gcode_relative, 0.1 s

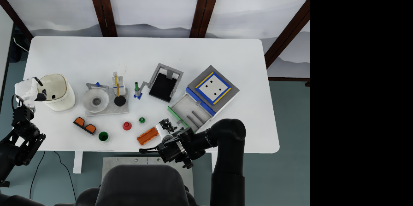R 368 -163 51, 26 -75 -61, 22 66 -72, 30, tips -55 124 177, -62 178 194, -61 125 142, -81 131 131, -100 135 121. L 505 414 186, 55 -33 -77, 82 40 41, 15, tips 44 114 194, 51 159 205, 49 121 147, 71 121 140, 92 120 134. Camera 59 -41 1165, 36 -1 -93, 0 -100 1

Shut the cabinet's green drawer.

T1 G91 G1 X3.5 Y-3.0 Z-3.4 A0.0 B-0.1 C-0.1 S34.8
T2 G91 G1 X0.0 Y0.0 Z0.0 A0.0 B0.0 C0.0 S13.6
